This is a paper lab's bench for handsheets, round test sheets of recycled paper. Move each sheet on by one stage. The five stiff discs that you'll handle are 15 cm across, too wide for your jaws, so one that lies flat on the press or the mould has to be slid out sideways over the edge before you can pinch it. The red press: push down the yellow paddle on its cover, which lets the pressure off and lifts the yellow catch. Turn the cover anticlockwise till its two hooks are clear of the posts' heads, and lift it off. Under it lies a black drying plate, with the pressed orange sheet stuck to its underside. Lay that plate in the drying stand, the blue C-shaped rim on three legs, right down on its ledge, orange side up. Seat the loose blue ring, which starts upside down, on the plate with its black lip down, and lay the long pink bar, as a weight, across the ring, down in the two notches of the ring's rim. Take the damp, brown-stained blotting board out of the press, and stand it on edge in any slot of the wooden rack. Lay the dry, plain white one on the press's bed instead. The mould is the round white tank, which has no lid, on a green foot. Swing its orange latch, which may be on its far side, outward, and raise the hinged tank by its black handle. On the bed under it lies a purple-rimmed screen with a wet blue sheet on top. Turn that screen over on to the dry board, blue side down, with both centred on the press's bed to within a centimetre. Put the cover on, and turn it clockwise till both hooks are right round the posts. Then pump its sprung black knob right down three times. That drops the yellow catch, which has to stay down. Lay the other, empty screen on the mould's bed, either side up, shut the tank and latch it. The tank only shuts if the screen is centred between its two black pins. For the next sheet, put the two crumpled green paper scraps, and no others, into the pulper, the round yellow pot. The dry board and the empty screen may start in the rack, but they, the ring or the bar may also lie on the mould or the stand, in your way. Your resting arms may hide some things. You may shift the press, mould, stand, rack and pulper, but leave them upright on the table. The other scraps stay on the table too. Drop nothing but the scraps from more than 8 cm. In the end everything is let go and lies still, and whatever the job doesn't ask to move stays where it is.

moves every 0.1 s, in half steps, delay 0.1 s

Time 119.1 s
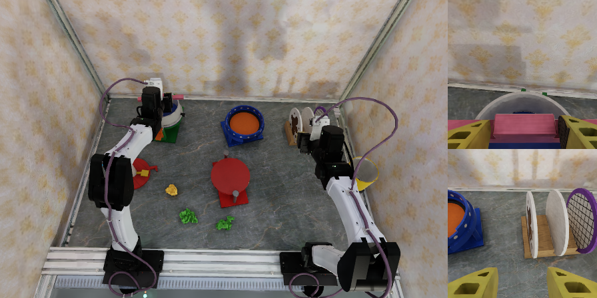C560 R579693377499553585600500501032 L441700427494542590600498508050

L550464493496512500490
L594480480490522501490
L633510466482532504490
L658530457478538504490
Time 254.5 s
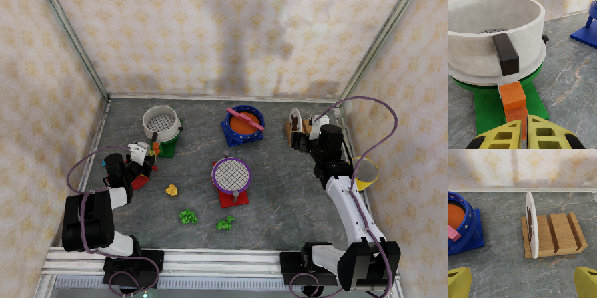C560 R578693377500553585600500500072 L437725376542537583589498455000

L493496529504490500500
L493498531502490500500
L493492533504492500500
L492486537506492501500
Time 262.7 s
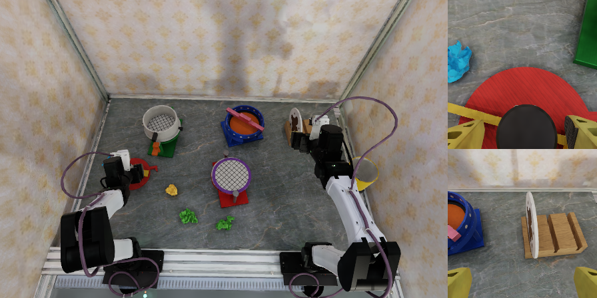C560 R578693377500553585600500500072 L411739363487570570598499519060

L501510492
L501506494
L500504496
hold
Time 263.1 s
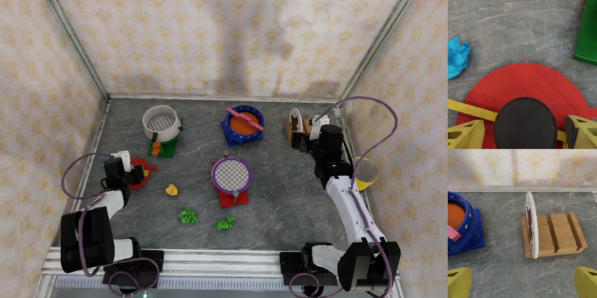C560 R578693377500553585600500500072 L411740363488571569598499519060

hold
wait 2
L500500500498500500460
L500500500498500500460
L500484500498500500473
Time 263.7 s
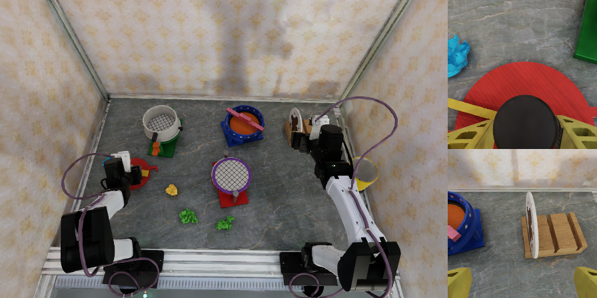C560 R578693377500553585600500500072 L411741362488571569598499519038

L500468500500500500482
L500438498498500500482
L500410500500500500482
L497398506
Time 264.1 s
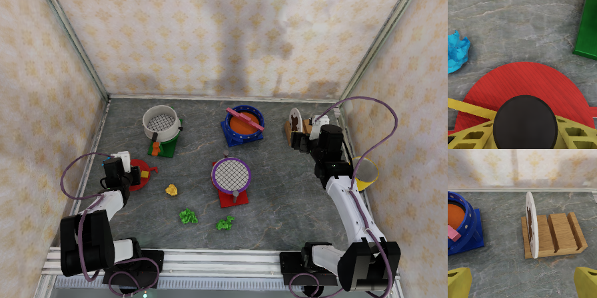C560 R578693377500553585600500500072 L411739361488574567598499519034

L495398515508500501490
L497428510506500501490
L499452506
L499462506
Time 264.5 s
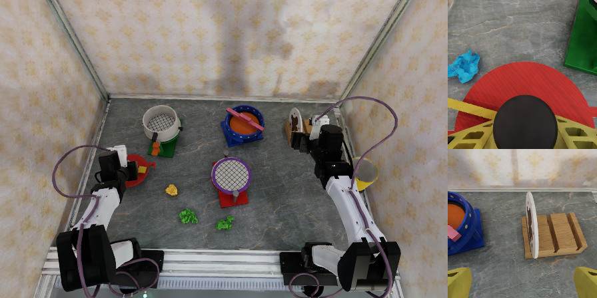C560 R578693377500553585600500500072 L411730361488574566598499519034

L497456512510500501490
L496452519512500503490
L494450521514500503490
L496452521514500503490
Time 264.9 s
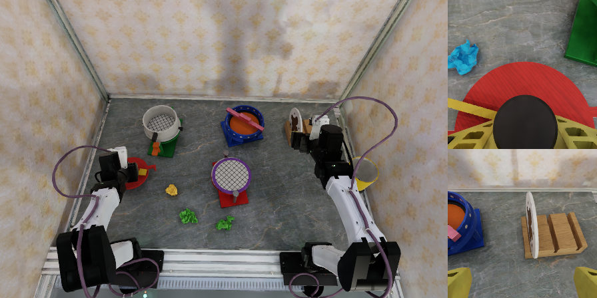C560 R578693377500553585600500500072 L412731360489576564598499519034

L496464517512500501490
L515462509506506499490
L532456501502510500490
L564434493500522500490
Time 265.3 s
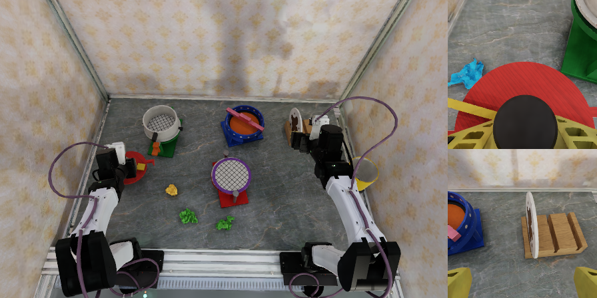C560 R578693377500553585600500500072 L412724362488572569598499518034

L591424489498532500490
L613434482496538498490
L622452475492542499490
L625472469488544501490
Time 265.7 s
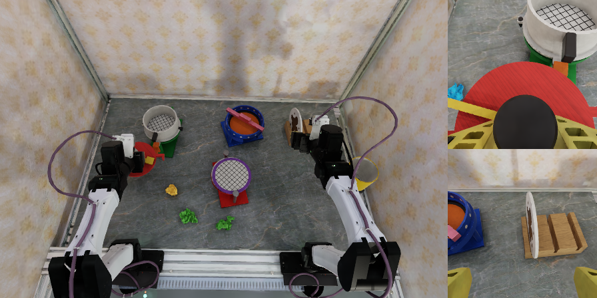C560 R578693377500553585600500500072 L426709363500568573600499501034

L625478469486544501490
L626476473490546501490
L626474477492546501490
L629482481492546503490
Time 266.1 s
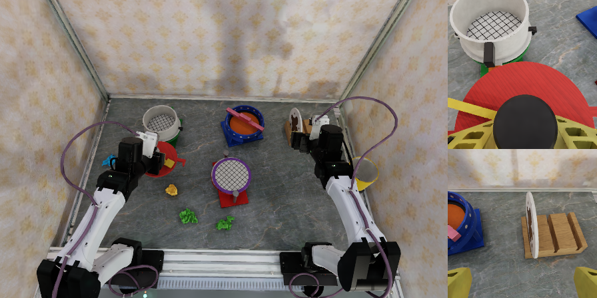C560 R578693377500553585600500500072 L448701360518569570597499476034

L633492482490548503490
L635498484490548503490
L635498484492550505490
L639498484494552505490
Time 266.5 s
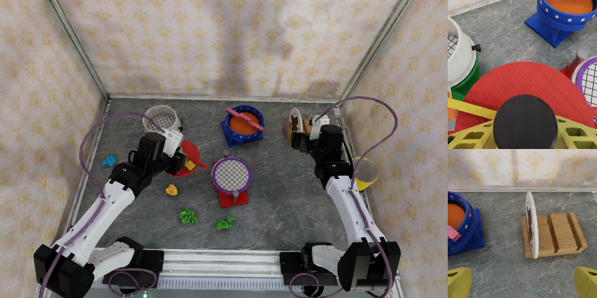C560 R578693377500553585600500500072 L469696357535570563588499453034

L643500483494554505490
L645508483494554503490
L645514481496556502490
L641536479496556502490
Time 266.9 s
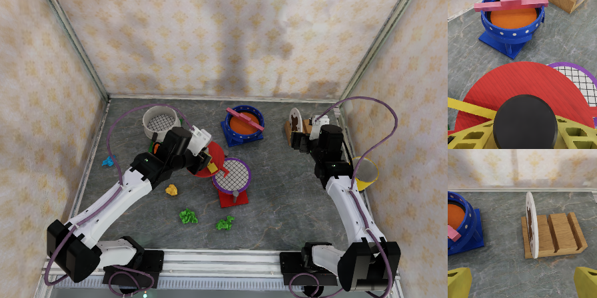C560 R578693377500553585600500500072 L492693355549571552574499432034

L639552482498554502490
L607574489500542500490
L580584496502532498490
L546574501504520496490
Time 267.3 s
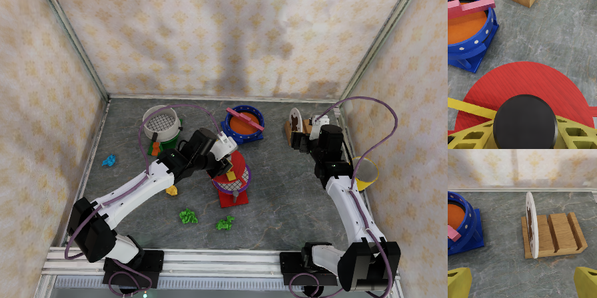C560 R578693377500553585600500500072 L509700353557573538557498418034

L528572501502514498490
L522558498500512498490
L520544496500512498490
L517536494500510498490
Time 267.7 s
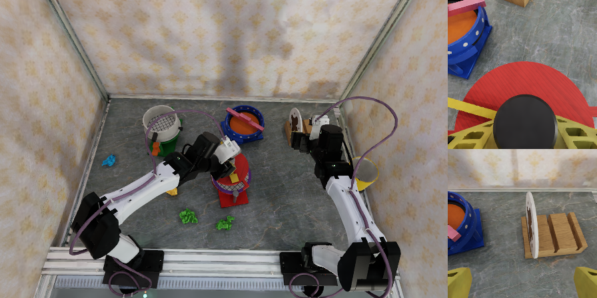C560 R578693377500553585600500500072 L512705353559572538555499416034

L515536492498510500490
L513540491496510502490
L513540491496510502490
L511536491496508502490
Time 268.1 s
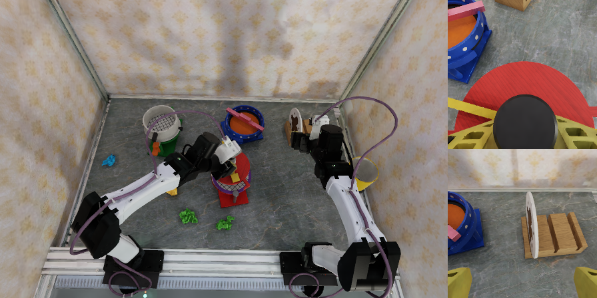C560 R578693377500553585600500500072 L513706354560570538553500415034

L507526493496506502490
L506508495
L504496500
L502496500
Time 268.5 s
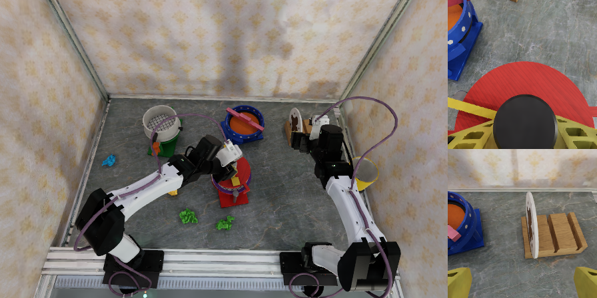C560 R578693377500553585600500500072 L514711353560572534551499414034

hold
hold
hold
L496504502500498500507
L494510505
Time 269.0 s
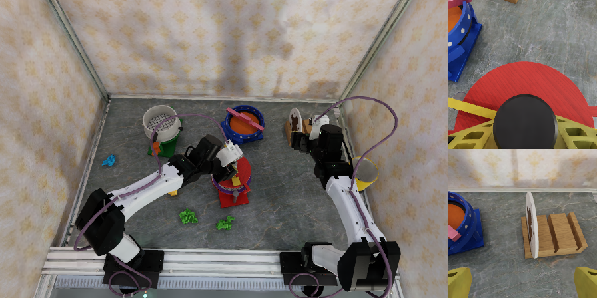C560 R578693377500553585600500500072 L514710353561572534550499414034

L494520505
L493530507
L492534505
L495536507
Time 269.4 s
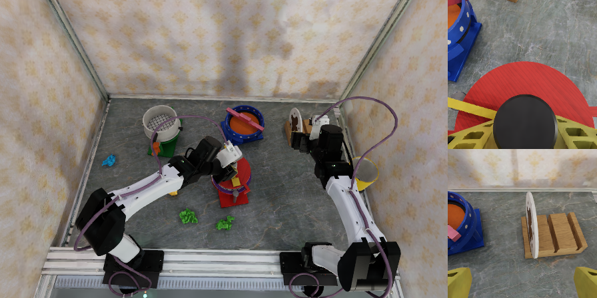C560 R578693377500553585600500500072 L514712352561572534550499414034

L496532504
L498530504
L498526504
L498522504
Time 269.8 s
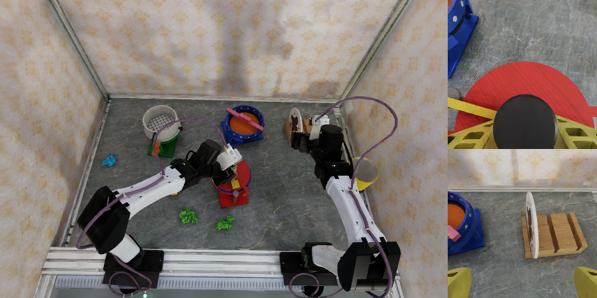C560 R578693377500553585600500500072 L514717352561572534550498414034

L497516506
L495512507
L494508505500502500500
L494508503500506502500
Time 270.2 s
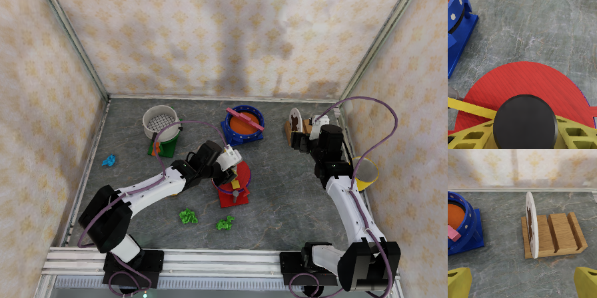C560 R578693377500553585600500500072 L514718353561571534550499414034

L494510501498510502500
L494510501498512502500
L492510503498508502500
L492506505
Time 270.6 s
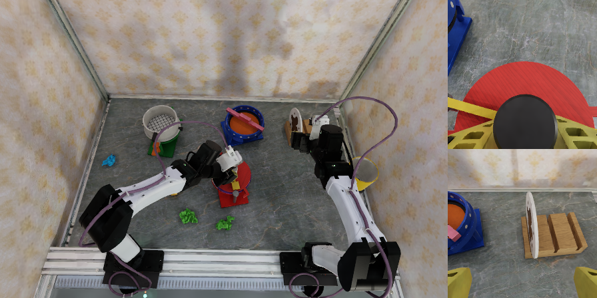C560 R578693377500553585600500500072 L515719352563571531546499411034

L492506505
L490506505
L491506507
L491506507
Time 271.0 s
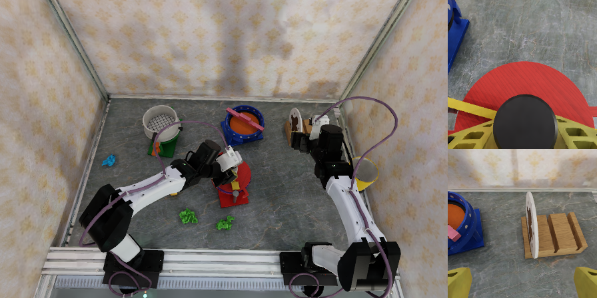C560 R578693377500553585600500500072 L515719352564571530544499410034

L492506505
L494506505
L494506503
L494506503
